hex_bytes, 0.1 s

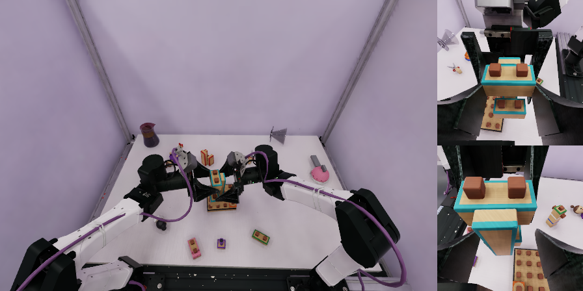R -10 603 386, -99 10 -13, -13 -1 99, 85. L -18 553 377, 98 0 18, 18 0 -98, 63. Camera 825, 0 71 70, 100 1 0

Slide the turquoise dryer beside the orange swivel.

803800806809803809000800800800800800800BDF
